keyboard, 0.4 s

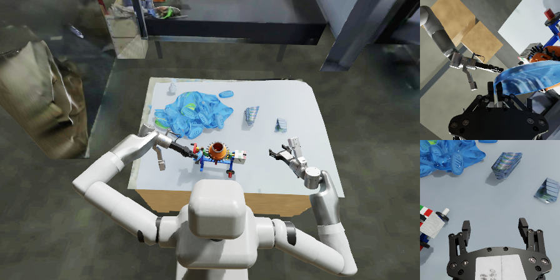R 356 1007 549, -32 47 82, 93 2 36, 69. L -63 949 476, 87 39 -28, -8 70 71, 4. Camera 1243, 1 86 51, 100 -1 0

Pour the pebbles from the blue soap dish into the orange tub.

L> d14 f43 s27 i11 e6 j9 x4
